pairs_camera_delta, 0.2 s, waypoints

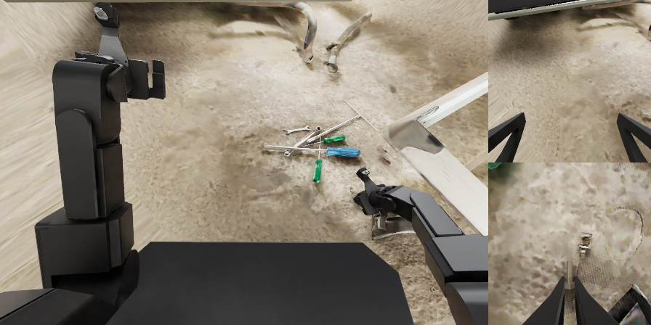R 400 131 763, -15 18 97, 90 -39 21, 9. L -226 -188 455, -6 -46 88, 99 8 11, 99. Base. Camera 756, 0 -49 -87

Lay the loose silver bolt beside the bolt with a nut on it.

R: position x=+0 y=+2 z=+4 rotation rx=-0.2 ry=-0.1 rz=+0.0 grip=-9 | L: position x=+0 y=+0 z=+0 rotation rx=+0.1 ry=+0.0 rz=+0.0 | base forward=+0 left=+0 turn_left=+0.0
